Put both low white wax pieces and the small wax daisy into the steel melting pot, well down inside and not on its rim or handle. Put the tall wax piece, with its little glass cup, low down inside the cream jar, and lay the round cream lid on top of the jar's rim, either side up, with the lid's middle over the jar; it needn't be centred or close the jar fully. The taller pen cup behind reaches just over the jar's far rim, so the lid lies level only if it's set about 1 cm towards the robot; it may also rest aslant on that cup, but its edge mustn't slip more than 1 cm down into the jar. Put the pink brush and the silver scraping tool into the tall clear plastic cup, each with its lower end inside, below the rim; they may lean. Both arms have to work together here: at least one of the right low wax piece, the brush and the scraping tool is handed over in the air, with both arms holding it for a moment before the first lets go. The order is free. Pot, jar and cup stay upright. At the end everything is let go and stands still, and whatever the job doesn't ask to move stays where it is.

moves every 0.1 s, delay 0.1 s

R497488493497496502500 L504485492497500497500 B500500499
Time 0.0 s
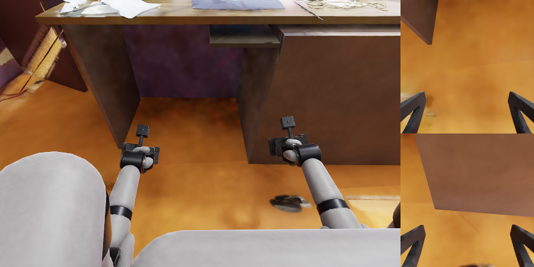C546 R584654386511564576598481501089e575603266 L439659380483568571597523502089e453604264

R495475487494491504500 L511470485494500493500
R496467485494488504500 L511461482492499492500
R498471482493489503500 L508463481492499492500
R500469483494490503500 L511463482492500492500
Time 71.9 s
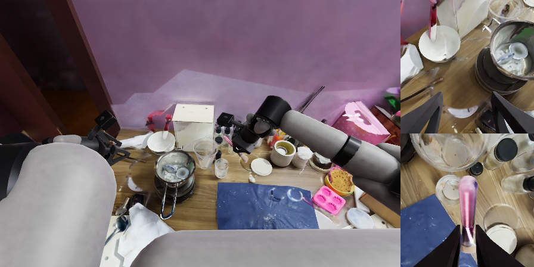C546 R525634362472593524553494584016e589575288 L439620348554567550568500426052e406532254

R477492509502502505490
R475491514503504506490
R467488517504504508490e479506509
R475490510502501506490e487500508
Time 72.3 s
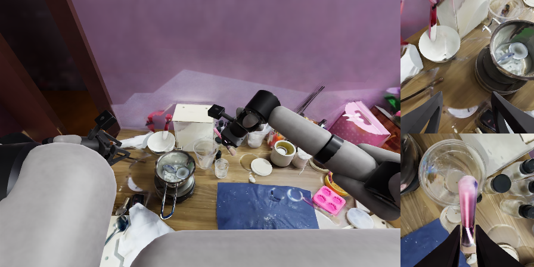C546 R516632367467590528558496582016e582579291 L439620348554567550568500426052e406532255

R478490512502501505490
R473488517504503506490
R464483521506503508490
R474487513504501506490
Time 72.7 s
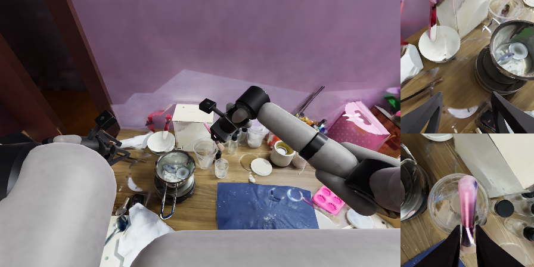C546 R506627372460586532560498580016e575581293 L439620348554567550568500426052e406532254

R477500511502502505490
R475507516503504506490
R476506512503503506490
R485513503502500504490
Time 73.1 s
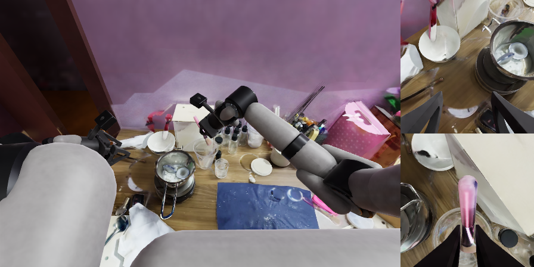C546 R497630376455582536563501578016e568584294 L439620348554567550568500426052e406532254

R499525502
R504534498
R503530496
R501521497
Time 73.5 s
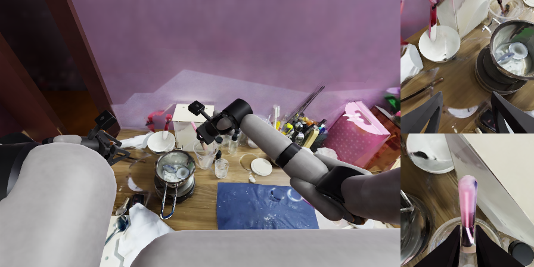C546 R497640377454581537564501577016e566586292 L439620348554567550568500426052e406532254

R500511499
R499509498
R498509499
R498510498
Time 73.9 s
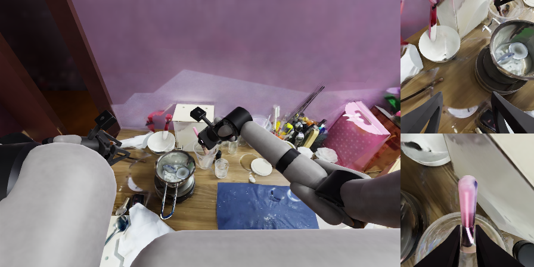C546 R498645377455581538564500577016e566587291 L439620348554567550568500426052e406532254

R497509497
R497506498
R497506498
R497507498
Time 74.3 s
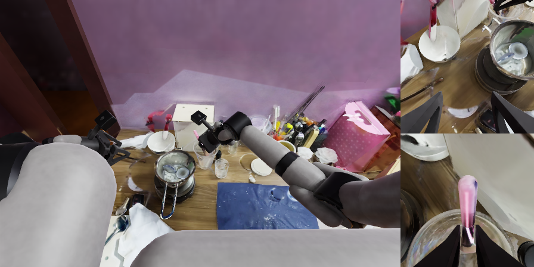C546 R499648377455581538564500577016e565588290 L439620348554567550568500426052e406532254

R497507497
R496503498
R496500498
R496498499
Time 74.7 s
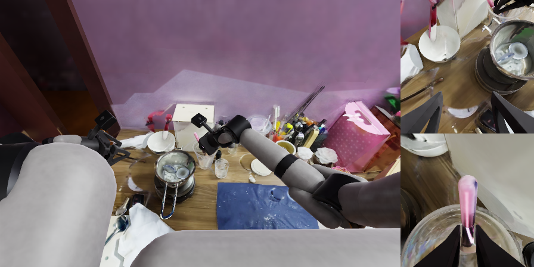C546 R499650376455581538564500576016e565589290 L439620348554567550568500426052e406532254

R496498499
R496498499
R497498499
R497498500
R499498500
R499498500
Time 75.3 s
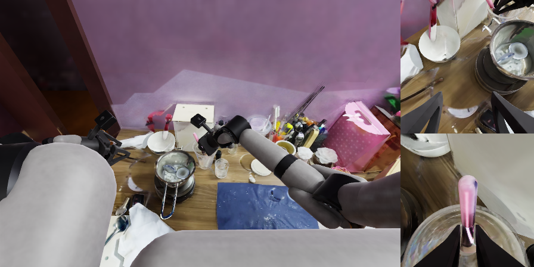C546 R498651376455581537564500577016e565589290 L439620348554567550568500426052e406532254

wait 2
R500500500500500500515 L500500500500500500490
R501500500500500500515 L500500500500500500490
R500500500500500500513 L500500500500500500494
hold
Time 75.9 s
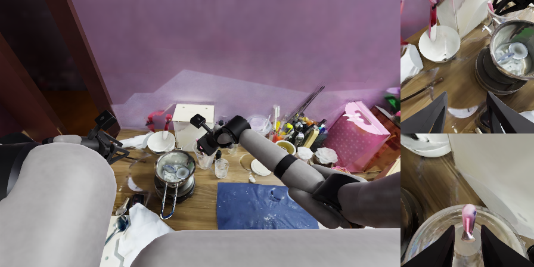C546 R498651376454581537564500577029e565589290 L439620348554567550568500426042e406532254

hold
hold
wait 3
R507487495
R514475489
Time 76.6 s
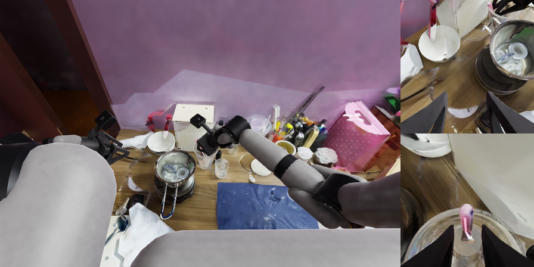C546 R498649376454580538563500578029e567589289 L439620348554567550568500426042e406532254

R520470486
R519485491
R521487491498503498500
R525482487497504498500
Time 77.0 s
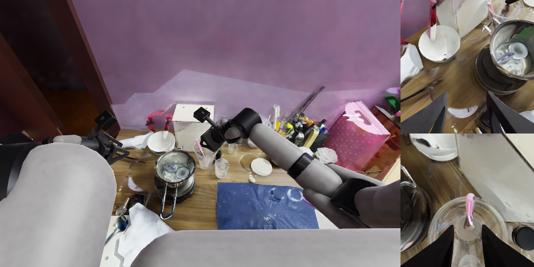C546 R502640371454581537563500578029e574589287 L439620348554567550568500426042e406532254

R526477488498504498500
R531491487497506497500
R535504482494507497500
R539511478493507497500
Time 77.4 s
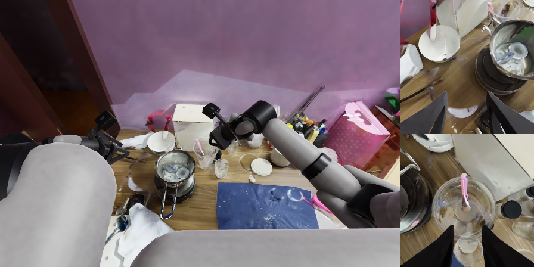C546 R512633365458583537567502574029e580589283 L439620348554567550568500426042e406532255

R527507486496505498500
R525506486496505498500
R530507483495506497500
R537508480494507497500
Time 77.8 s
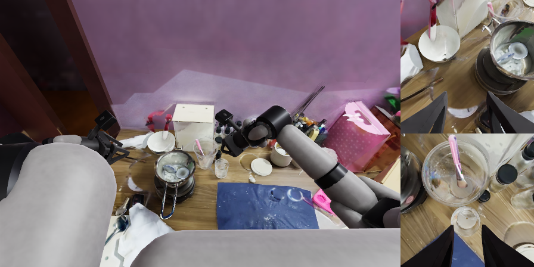C546 R523635360462586535572504569029e585591277 L439620348554567550568500426042e406532254

R527508486496505497500
R525507485496505498500e514498489 L515502499
R529506482495506498500e516497486 L529504499499500500500
R539508480494507496500 L539505499
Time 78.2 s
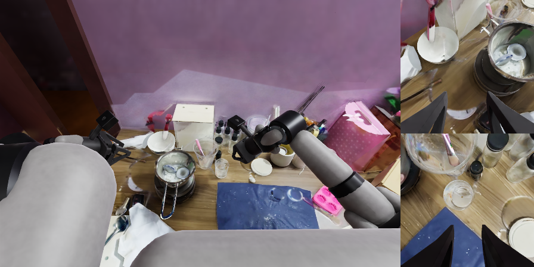C546 R532638354465588532577507564029e589592272 L444621347555567549567499426042e406534255

R527508486496505496500 L525503500
R523507484496504498500 L524502501500499501500
R528506482495505498500 L528505500
R537508479494507497500 L540503500
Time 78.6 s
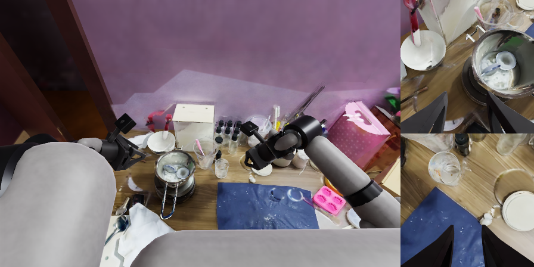C546 R543640349471591530581506558029e594592267 L455623346554569549568499427042e406539255

R524508484495504498500e514494489 L526502501
R523507483496504498500e515492490 L524502502500499501500
R530507482495505497500 L529505501
R538506483495507496500 L541503500500500501500
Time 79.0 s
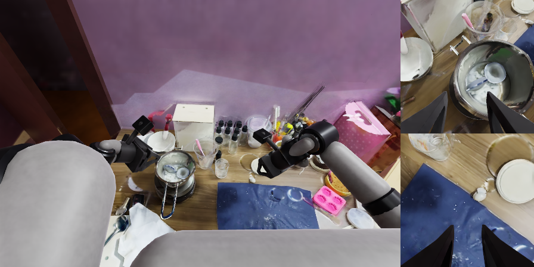C546 R554642343475593527585508552029e598591261 L467625347553569549568499427042e407547256

R523507484496504497500 L527501500
R522507483496504498500 L526501501
R528506482495505498500e512493486 L529503501
R536508478494506496500e515490484 L540504499499500500500e512527512
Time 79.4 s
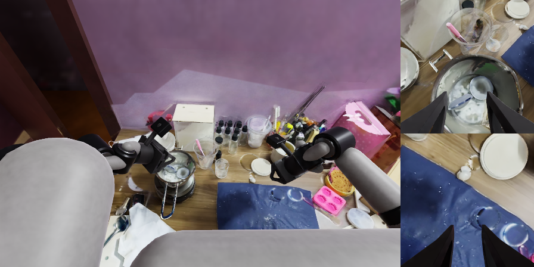C546 R563645337479595523589508546029e601591256 L478627347552570549568500427042e409556258

R525506484496504497500 L528501500e509514511
R524506484496504497500 L524498505
R527505481495505498500 L524501507502498503500
R533507478494506497500 L538506500
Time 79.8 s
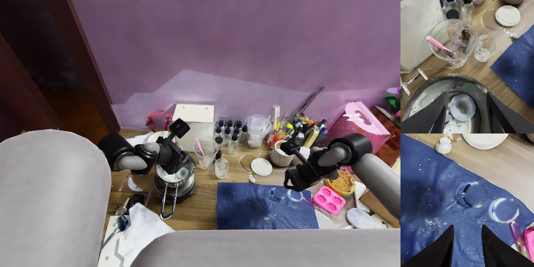C546 R574647331484597520592507539029e605589251 L490628347552570548568500427042e413565262

R521506482495504498500 L527504499
R517506479495504499500 L522505502500499501500
R522505475495505498500e508493483 L526508501
R528508469494506497500e509492480 L537509499499500501500
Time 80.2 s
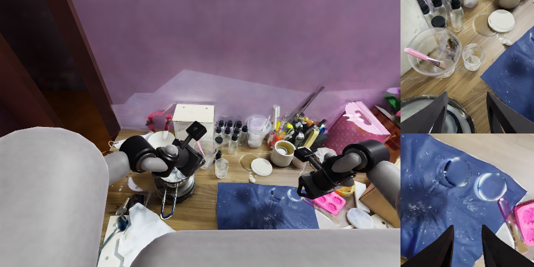C546 R583649324487598515594507532029e606588245 L501631346551571548569499427042e419574265

R519507478495504498500 L526504500
R516506478496504498500 L522507503
R517506472495505498500 L525511503501499503500
R520507464494506497500 L534515499
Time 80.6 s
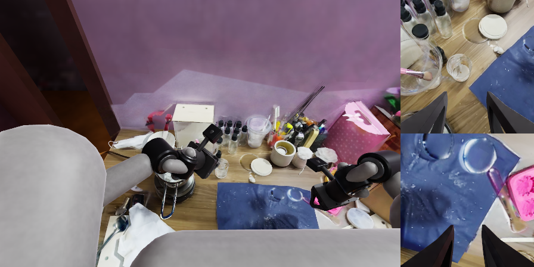C546 R591652315491599512597506525029e608587238 L511634346551572548569500427042e427582268

R511507473495503498500 L525507499e524524500
R510506474495503498500 L520511501e524525496
R514505470495505498500 L524518499499499501500
R518505464494506497500 L533523497
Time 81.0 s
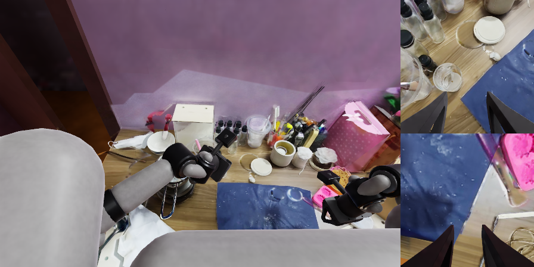C546 R597654305495600506598504519029e606588231 L521639347549572549569501428042e436590269

R509506472495504499500 L523514497
R508505474496504499500 L519514500e523516496
R512504471496505499500 L520521501500499501500e528519494
R515506466494506498500 L527526496
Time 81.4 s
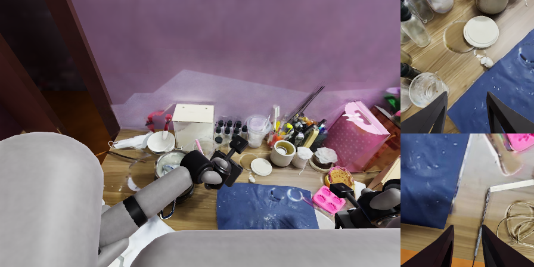C546 R603656295499600502599501512029e605588224 L530647346549572549569502428042e445596269

R507506472494504500500 L519518497
R509504478496503499500 L517512498
R511502480497503498500 L515511501500501500500
R509503480497503499500 L515512499e519509495
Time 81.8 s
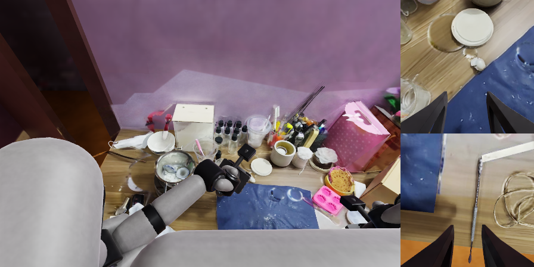C546 R606658285500600496600501507029e604587218 L536655345548574547570500428042e453600268

R507503484497503499500 L513508500e518510493
R507502488498502499500 L511507499
R506501490498502499500 L506508499
R506501491 L504506501
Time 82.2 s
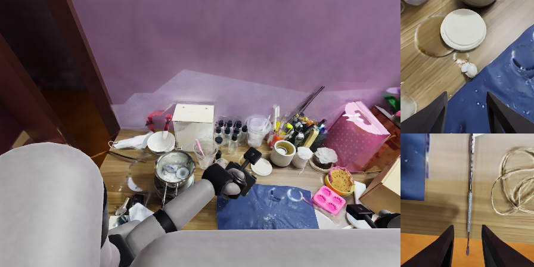C546 R607659281500600494600500504029e603586215 L540658345549574546569500427042e458603267

R505500492499502499500 L506505501
R506500491 L507504501
R506500492498502499500 L507504500e511504496
R503500495 L505502500e510505495
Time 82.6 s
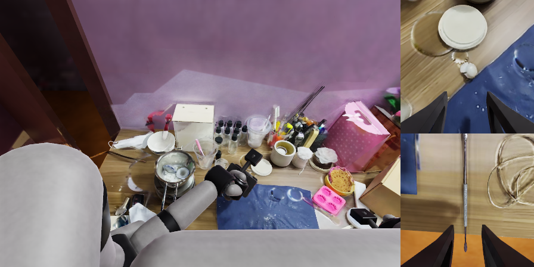C546 R609660278501600493600500502029e603585213 L542660345549574547569501427042e460603267

R502499498 L503501499
R501499497
R501500497 L499499503
R501499497 L499499502
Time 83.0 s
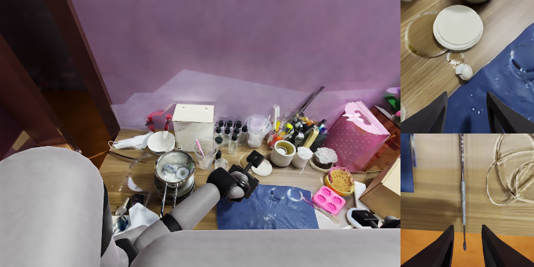C546 R609660277501600492600499502029e603585213 L543661345549574546569500427042e461604266

R501499498 L500498502
R502499499
hold
hold
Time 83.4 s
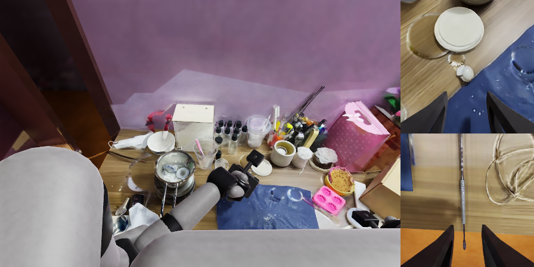C546 R609660277501600491600499501029e602586213 L543660345549574547569500427042e463604266

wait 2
R497511498 L504507505499499501500
R495520496 L508512510
R494521497 L510512509
R499516500 L509506509
R500514501 L507504508
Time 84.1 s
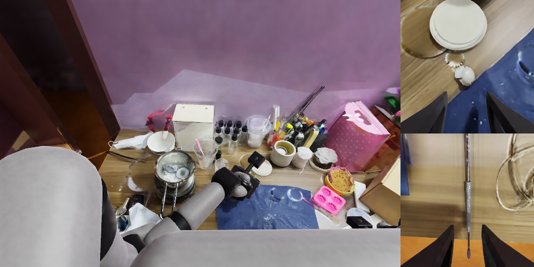C546 R607667275500600490600500501029e602586213 L545666347547576545570499428042e466604268

R501512502 L505504506
R502509503 L505503505
R501504504 L505503506
R501500504e497503499 L505503506
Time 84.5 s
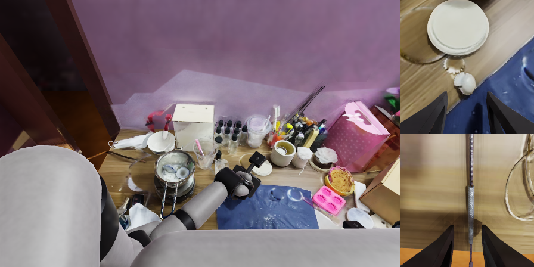C546 R607671274500599490600500500029e602587213 L547668349547576545570499428042e469604269

R500499504e496503499 L505503506
R498500503 L505503505
R496499503 L504502504
R496499503 L503500503
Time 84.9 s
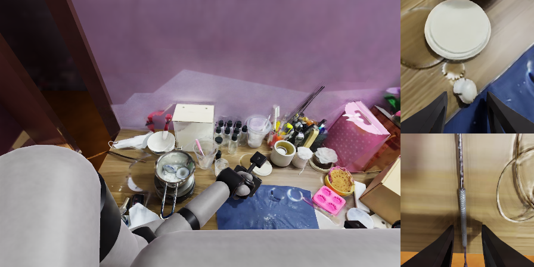C546 R609672275502599490600499501029e602587213 L548670350547576545570499428042e471604271

R498499503 L502498502
R498500501 L501498502
L500498502
L500498502
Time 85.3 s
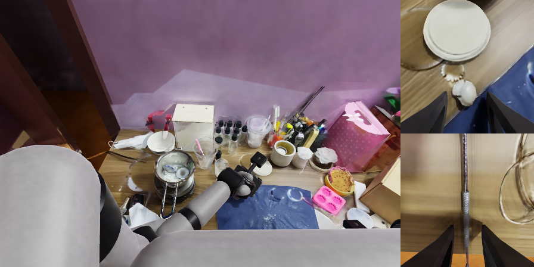C546 R608671275501600491600499501029e602587214 L548670351548575545570499428042e472603271

hold
hold
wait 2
R500500500 L500501500
R501501500 L500502500
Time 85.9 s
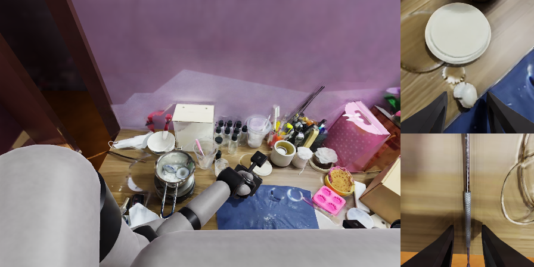C546 R608671275501600491600499501029e602587214 L548670351548575546569500428042e472603271

R501501501 L500504500
R501501501 L501503501
R501501502 L501502501
R500500500 L500500500
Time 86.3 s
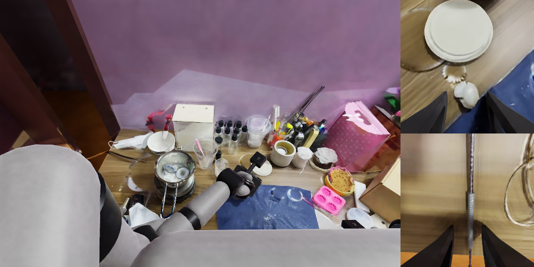C546 R607672275500600490600500502029e602587214 L548671351548575546570500428042e472603271

R500500500 L500500500
hold
hold
R503501500
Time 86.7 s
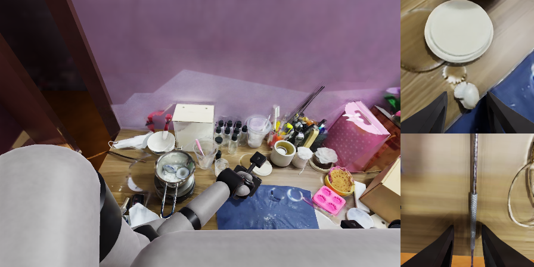C546 R606672275500600490600500501029e601588214 L548671351548575546570500428042e472603271

R503502501
R503502502
R500500500
R500500500
R500499500
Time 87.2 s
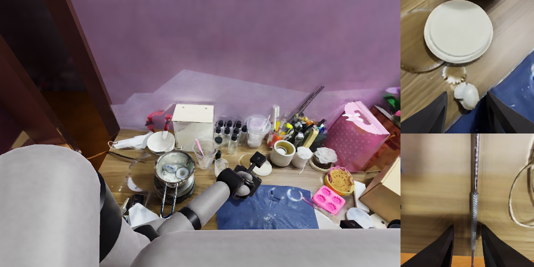C546 R606672275500600490600500501029e601588214 L548671351548575546570500428042e472603271

R501498499
R501498498
R499498499
R500498501500500500471 L500500500500500500460
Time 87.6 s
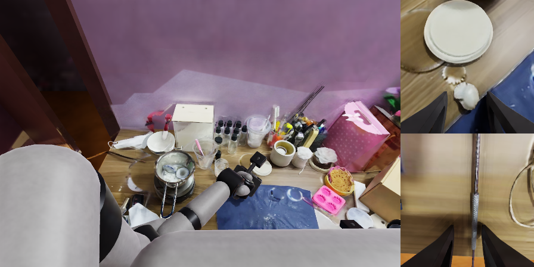C546 R606672276500600491600500501029e601588214 L548671351548575546570500428042e472603271

R501498501500500500471 L500500500500500500460
R501499499500500500484 L500499500500500500472
R501499499 L500499500500500500477
R502498501 L500499500500500500477
